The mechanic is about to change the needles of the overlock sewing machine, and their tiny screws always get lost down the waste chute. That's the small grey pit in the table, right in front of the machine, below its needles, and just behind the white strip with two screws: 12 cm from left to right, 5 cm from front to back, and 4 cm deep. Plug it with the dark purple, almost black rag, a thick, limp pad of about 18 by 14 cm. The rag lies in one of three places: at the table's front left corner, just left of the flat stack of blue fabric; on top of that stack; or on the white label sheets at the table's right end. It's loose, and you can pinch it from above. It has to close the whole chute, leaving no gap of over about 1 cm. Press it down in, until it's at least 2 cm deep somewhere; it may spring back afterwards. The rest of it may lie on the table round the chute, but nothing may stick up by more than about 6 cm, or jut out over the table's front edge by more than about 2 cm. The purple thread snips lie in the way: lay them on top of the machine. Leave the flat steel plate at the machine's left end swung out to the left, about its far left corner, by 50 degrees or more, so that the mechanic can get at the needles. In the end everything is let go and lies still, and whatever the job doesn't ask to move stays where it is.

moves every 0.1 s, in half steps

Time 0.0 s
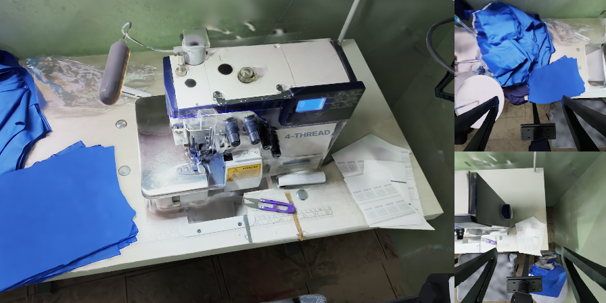C558 R600600346492588547599501516098 L383597304492587549599500517098

R490514489502488500460 L526514494506504499460
R482528479504478501460 L552528490510508500460
R476530473507470504466 L568530482514510501460
R471520468511466505483 L571524478518510500460
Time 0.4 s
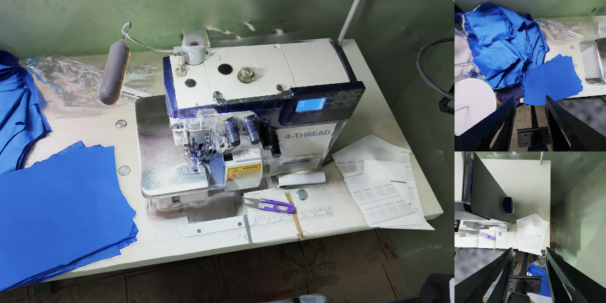C558 R599607343488589544597501524046 L391602303495584554599499510037

R467520467513462505492 L569528478518508500460
R468522472511462505500 L565532479515506499472
R468524472511462505500 L564534481515506499489
R466526471511460507500 L564534483516504500500
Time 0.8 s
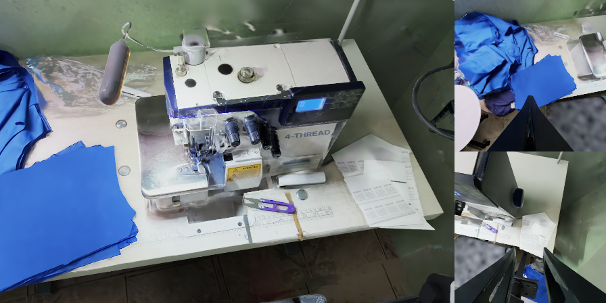C558 R595613338479588543591502541042 L404608300500579562600499501000

R468522472511462507500 L560534482514504501500
R465522473513462507500 L560532484514502501500
R465522475515460508500 L559534488516500502500
R465522475513462507500 L554532491516498500500
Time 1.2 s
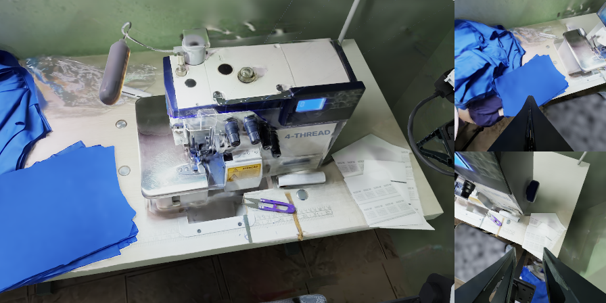C558 R591620333470587540583503556042 L418615298507574567600499491000

R464522479513460507500 L551530492516496500500
R462524480513460507500 L553528494516496500500
R464522481513462507500 L550528496516494500500
R462522480513460507500 L550528498515492499500
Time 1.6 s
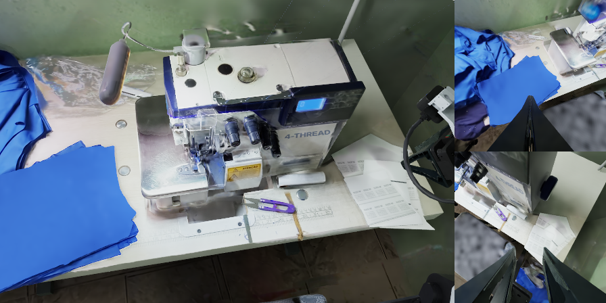C558 R587626329462585536572503569042 L430620296511568572599499485000

R457522481515458508500 L553528501515492499500
R457522483515460508500 L551526502515492499500
R449532481515460508500 L552530505512492501500
R441540481515460508500 L554528505514492501500
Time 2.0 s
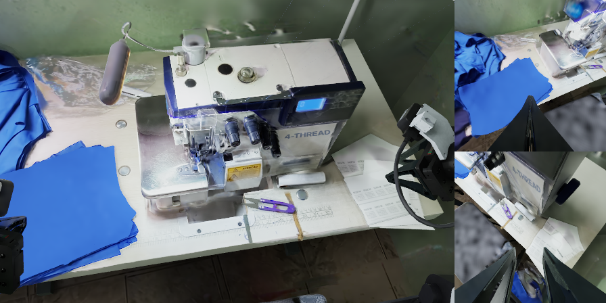C558 R581633327454583532558501582042 L442625296513564576599500483000

R435548478513462507500 L556526506515494499500
R434550484513464507500 L556526506515494499500
R433552488511466507500 L558526508513494499500
R435550488509466506500 L558528506512496501500
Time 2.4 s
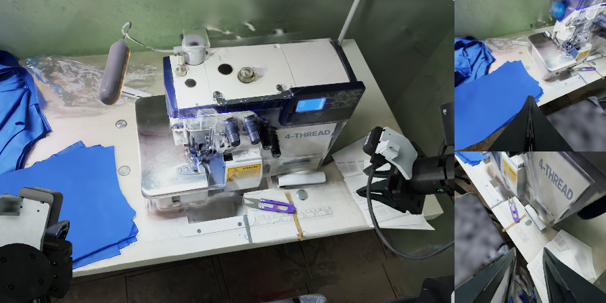C558 R571644326447580528541495591042 L455630297516559579598499482000

R436552491507466506500 L558528506512498501500
R436556493505466505500 L560528507514498501500
R436556491505466505500 L558528506514498503500
R436556491503470505500 L560528508512496503500
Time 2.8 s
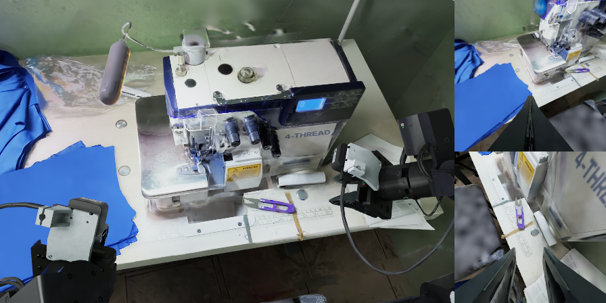C558 R561654326442579522525491596042 L467636298517555582598499480000

R434554492503474505500 L565524512512494503500
R442548492501480504500 L563512513513494499500
R446548493497488503500 L573496520514488495500
R449546498 L573488522512484493500
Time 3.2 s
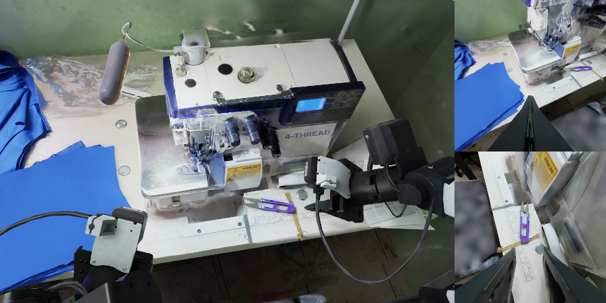C558 R552663326439577518513487598042 L478643300514553583598503481000

R455544497 L571488521512484493500
R472530495494504499500 L544484515510486492500
R486514497496506499500 L536484513510488494500
R494502499 L535482515508488494500
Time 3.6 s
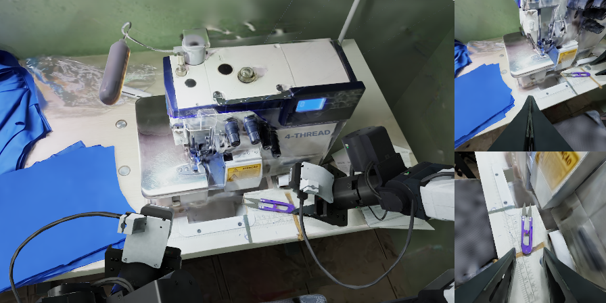C558 R548667326439578517513489598042 L485644302510551585599503487000

R496498499 L538486513507490496500
R496498499 L533486510507492496500
R494496499 L529486507507492496500
R494496499 L527484507507494496500
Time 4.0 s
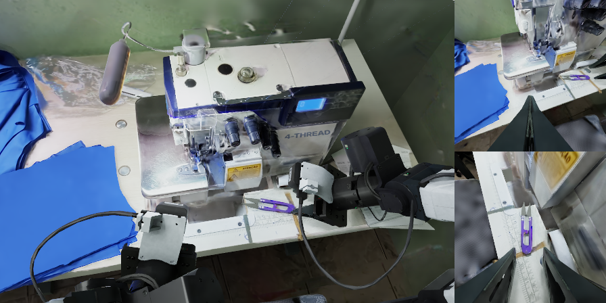C558 R547668326440578518515489598042 L489645303507551586599503490000

R496498499 L527486509507494496500
L525486508507494496500
L525486506507494498500
L519486505507496498500
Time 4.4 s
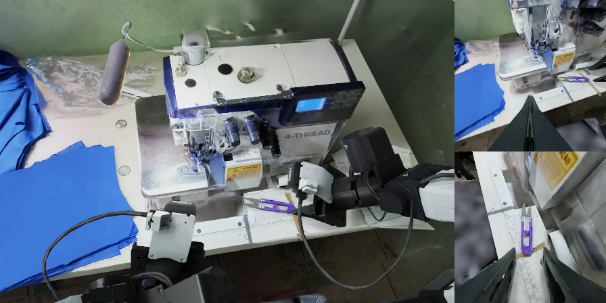C558 R547668326439578518515489598042 L492646304505550586600502492000

L516484504507496496500
L512482503507496498500
L512482503507498498500
L512482503505498497500
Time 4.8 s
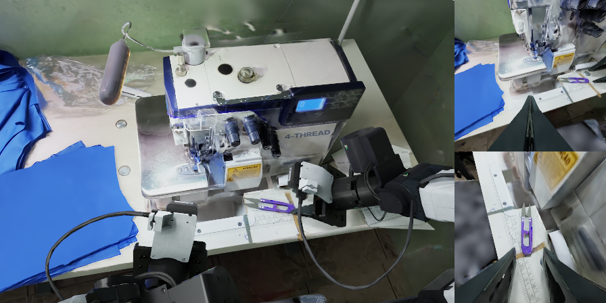C558 R547667326439578518515489598042 L492645304505550587600502493000

L512484503505498497500
L510486502
L504494501
hold
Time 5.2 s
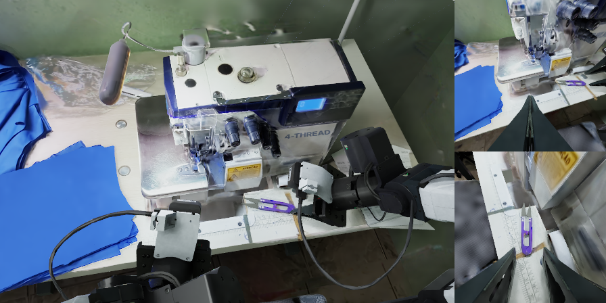C558 R547668326439578518515489598042 L494644305505548588600501494000

hold
hold
hold
R494502501
R487504501
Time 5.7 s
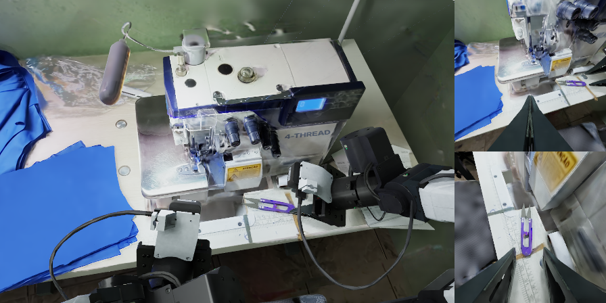C558 R546667326439577518514488598042 L494644305505548588600501494000

R485508501
R488514499
R489516502
R489516503
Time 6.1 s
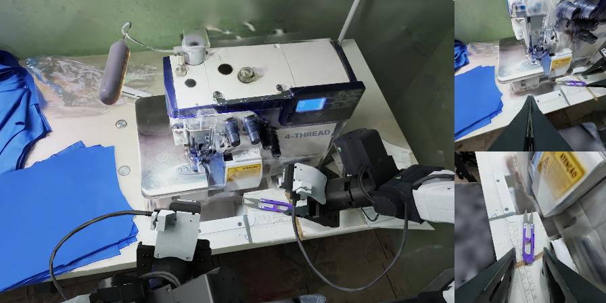C558 R543668326437576517513488598042 L494644305505548588600501494000

R490516506497502497500
R490516506
R490516508
R488516507
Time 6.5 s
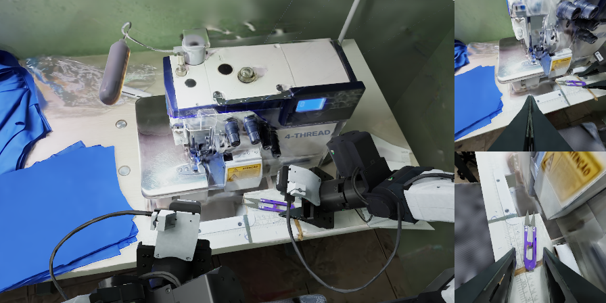C558 R541670325437576516512489599042 L494644305505548588600501494000

R492518508
R496520507499504496500
R501522506499506496500
R503522505497504495500
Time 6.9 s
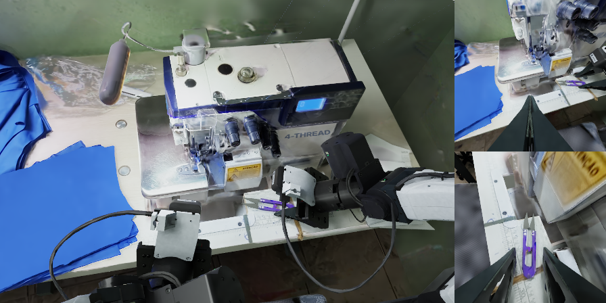C558 R540671326436575517512489599042 L494644305505548588600501494000

R508526502497504495500
R508526502497504495500
R508524502497504495500
R508526502497504495500
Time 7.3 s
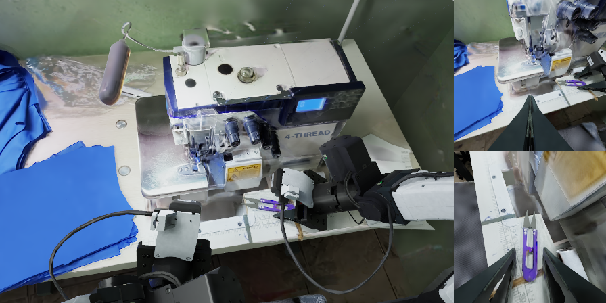C558 R540674326436575517512489599042 L494644305505548588600501494000

R508526502497504495500
R508526502497504495500
R508522500498504493500
R511522498496504493500
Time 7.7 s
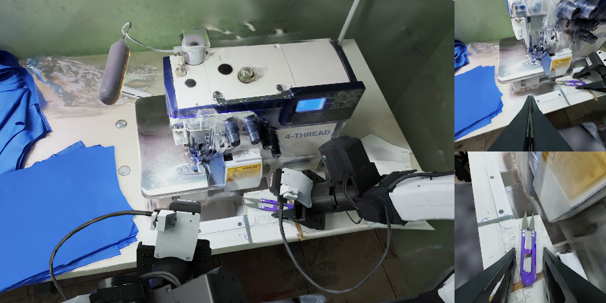C558 R539674327435574517513488598042 L494644305505548588600501494000

R513522497496504493500
R513522497496504493500
R513522497496504491500
R500500500500500500500
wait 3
R500502500497502495495
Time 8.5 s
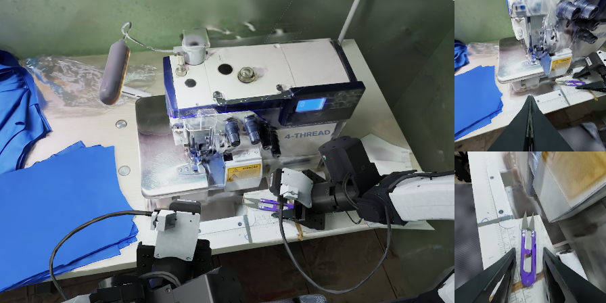C558 R539674327435574517513488598041 L494644305505548588600501494000

R502502500494506490495
R501500502496506491492
R501498506499504494492
R500496508501504494492
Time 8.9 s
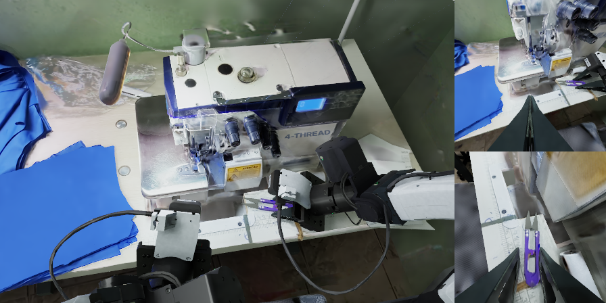C558 R539674325437576515513491599029 L494644305505548588600501494000

R502498509501504494492
R501496513503504495492
R503496513503504495492
R502496515505504497492
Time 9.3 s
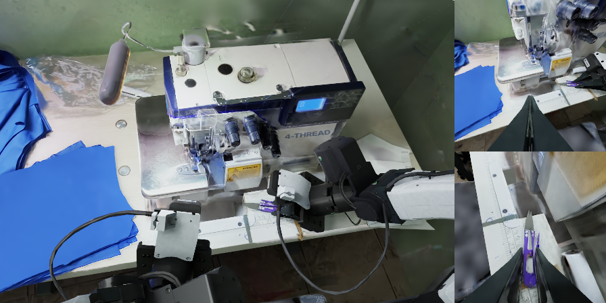C558 R539675325438577515513491599020 L494644305505548588600501494000

R501496513504504499492
R502496511502502499495
R500496508502502499495
R499496506502502500506
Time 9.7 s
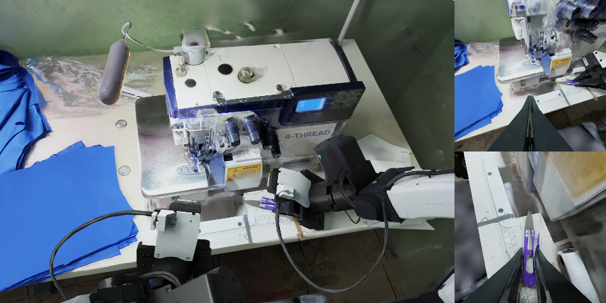C558 R539675327439578517514490598019 L494644305505548588600501494000

hold
hold
hold
R511476490 L525506514500496500500
R523454481 L549514528500492500500
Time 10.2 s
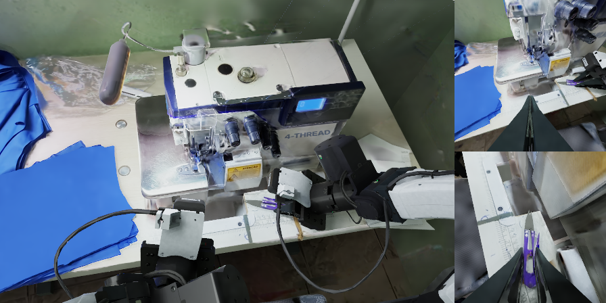C558 R541673326441579517515490598019 L497644306504548587600502494000

R519448480 L548516530502492499500
R519440482502496507500 L544518540502488499500
R525440475499496504500 L545516550502486499500
R514442483502494507500 L538510548505486497500
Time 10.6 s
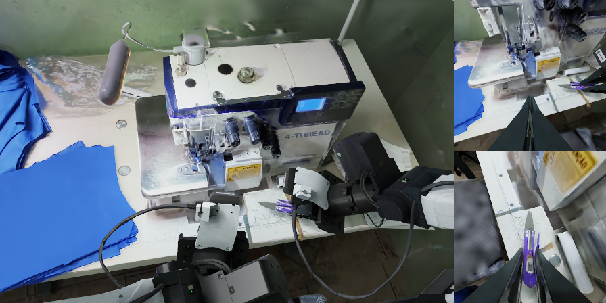C558 R546665322443580517517491598019 L508648310502549587600501497000

R502424492506498510500 L515514557504486499500
R502416490504504509500 L500514566504488499500
R504410493504508509500 L495512569504488501500
R500404498504512509500 L490514567503492503500
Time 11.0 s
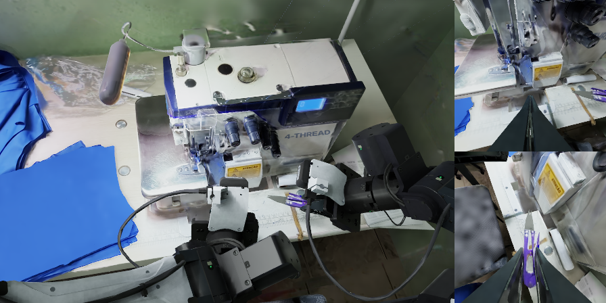C558 R549654320443579520520489597019 L510651318499548588600499502000

R500406498502516507500 L489514561503496503500
R499410498501516506500 L486512556
R496408499502516507500 L478514548
R495406503501518506500 L472514540499504506500
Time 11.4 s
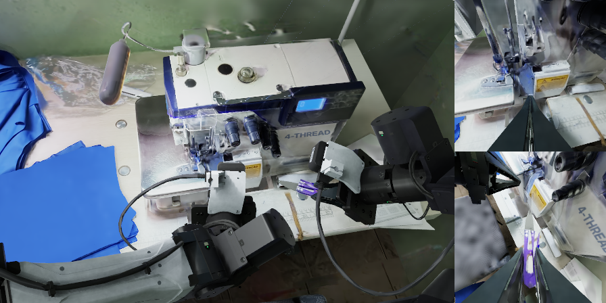C558 R550640320445579526529489595020 L510651326499546589600497503000

R495410505501518506500 L466516531499506506500
R492408515502518509500 L449520508495510511500
R491410518502518509500 L440508492496514509500
R489414520500518508500 L442486486499516506500
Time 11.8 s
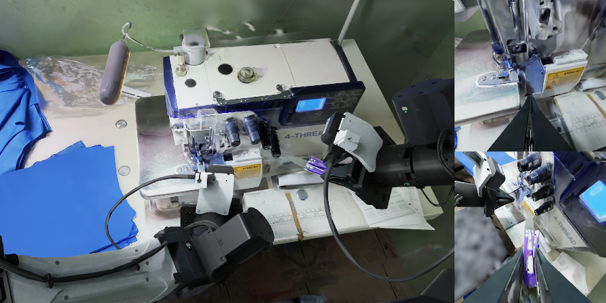C558 R550625322446577534539488591020 L505657326503548588600500497000

R485422529500518508500 L434472482501522502500
R482428539498518510500 L423476479501526504500
R482434541498516510500 L417484476500528508500
R480438549498518510500 L415490479500530510500
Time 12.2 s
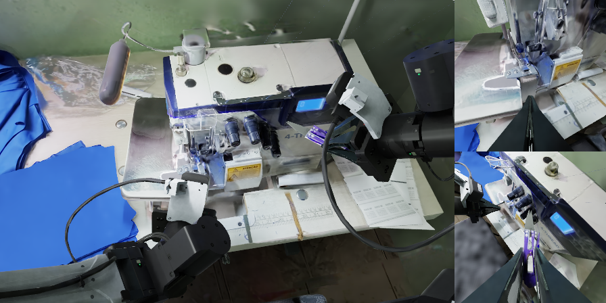C558 R547612329447575540548488587020 L497654321516547587599497483000

R480442557498520510500 L414492481500532508500
R481448559498520508500 L416496481500530510500
R482460566497516503500 L416498483500532510500
R480468573496512501500 L413496485501536506500
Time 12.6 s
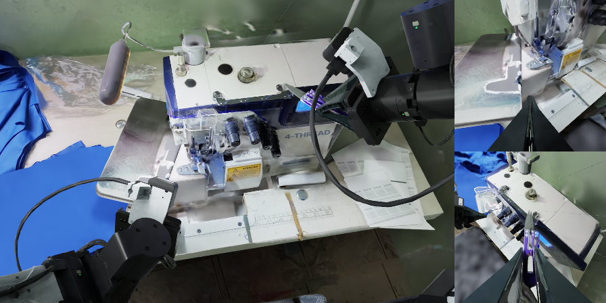C558 R544604339449573545556489582020 L485654318529548583595498468000

R481478568496508499500 L421496487502534507500
R479492569 L420498491502536507500
R478498573497500497500 L420500489502540507500
R480502565495498497500 L429500489501536504500
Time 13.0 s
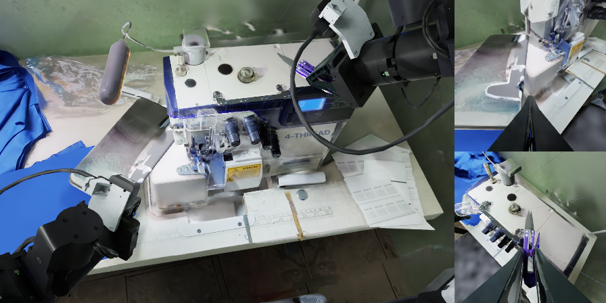C558 R541602351452575546560490579020 L471654318541548578589499454000

R478512567495496495500 L439500489501536504500
R477516570495496495500 L448500487501538502500
R477514562497494495500 L454498487504534501500
R483530543497494497500 L456498487504534501500
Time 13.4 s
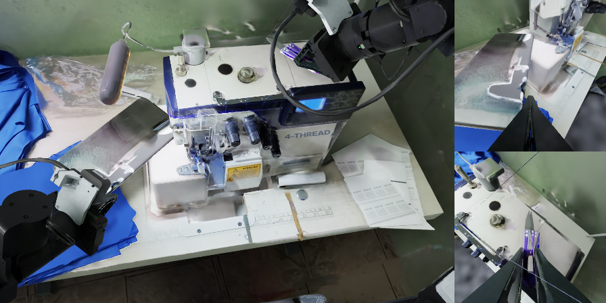C558 R538605362456578545561489579020 L462654319550549572582499443000

R488540524498494500500 L453498489504536501500
R490528514500494502500 L458492469504528501500
R495532503496494499500 L468486447504520501500
R496524499496494499500 L481474434502516500500
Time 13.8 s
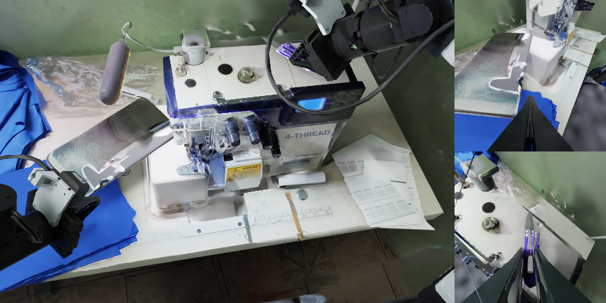C558 R538607365456577546560488579020 L455652315556550566576500435000

R496520499496494499500 L481472442502512500500
R498518500496494501500 L484478455502508500500
R496518499496494501500 L491484463500508502500
R496516499496496501500 L494490466495508505500
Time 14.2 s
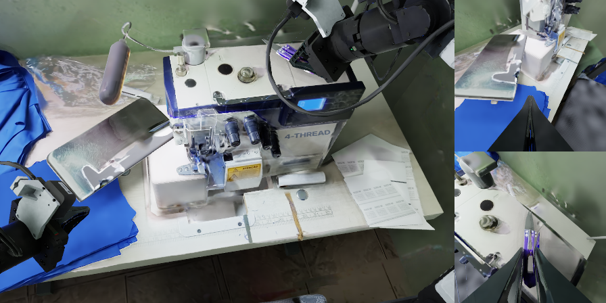C558 R538608365455578545560488579020 L453649309557553563574499433000

R494510499 L497484470497508505500
R496508499 L504470483502508500500
R496506501 L509460490506510499500
R498504500 L509462490506510499500
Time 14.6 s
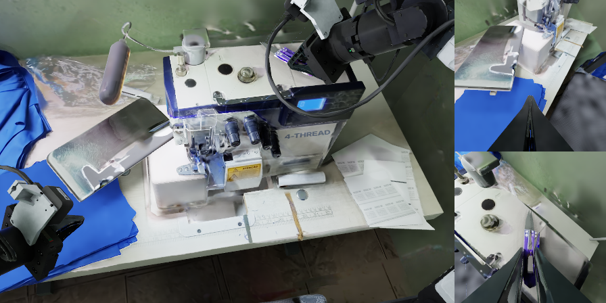C558 R537609364455578543559490580020 L452648306556558559574499432000

R500502500 L509464488506510499500
L511464488504510499500
L510468492507508498500
L509472496507508496500
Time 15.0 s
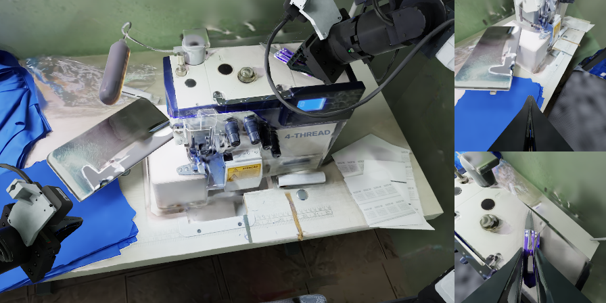C558 R537609364455578543559490580020 L452646304556560558572499431000

L507478496507506496500
L507480496507506496500
L507480498507506496500
L507482498507506498500
L507486498505504497500
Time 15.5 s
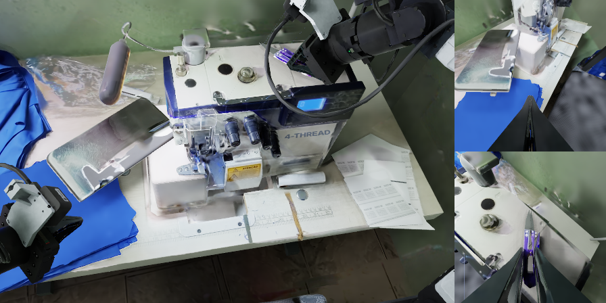C558 R537609364455578543559490580020 L453645304557558558571500430000

L504490499
L502492499
L502496500
hold
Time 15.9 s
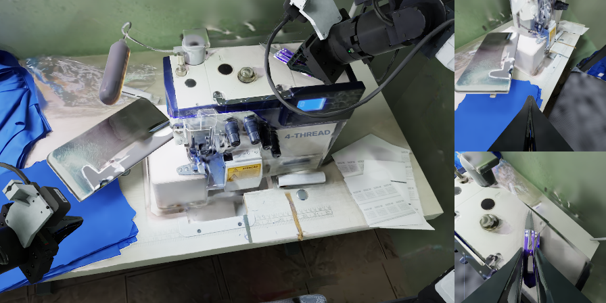C558 R537609364455578543559490580020 L453644304558557558570500429000

R500504500
R500508500
R500510500
R500508500
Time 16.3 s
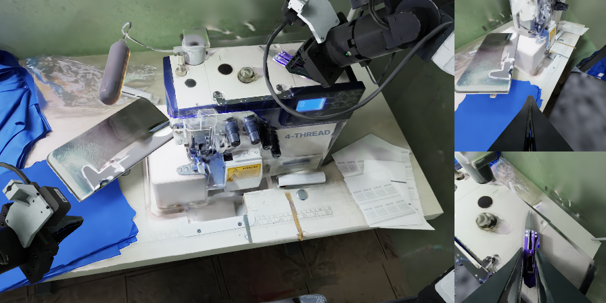C558 R537611365455578543559490580020 L453644304558557558570500429000

R500508500
R501512496
R500500500500500500500
hold
